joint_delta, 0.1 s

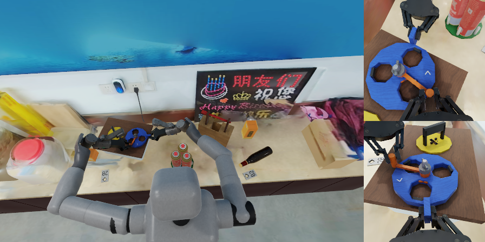R joints 71 0 -92 -34 60 0 48, 529 195 153, 3 90 -44, 100 -3 1, 10. L joints -66 73 74 -78 -44 11 -68, 464 317 172, 23 -67 -70, -94 -33 0, 16. Camera -85 -13 1249, 55 -1 -83, -5 -100 -2

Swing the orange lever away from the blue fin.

R500501500497499501499490 L501501500497499501502516
